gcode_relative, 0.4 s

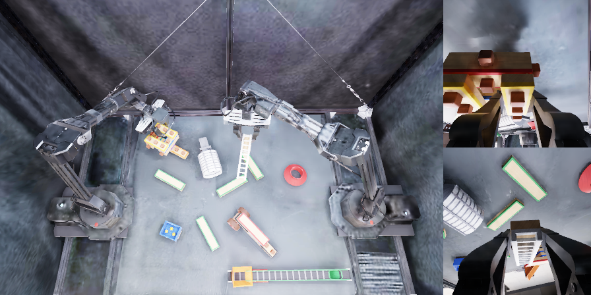R 222 -57 185, -26 -6 -96, -19 -98 11, 31. L 312 263 75, -24 -44 -87, 87 -49 0, 31. Camera -188 18 1056, 40 2 -92, 0 -100 -2

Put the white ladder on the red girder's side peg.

T1 G91 G1 X0.0 Y0.0 Z0.0 A0.0 B0.0 C0.0 S0.0
T2 G91 G1 X-0.2 Y-0.5 Z-7.0 A0.0 B0.0 C0.0 S0.0
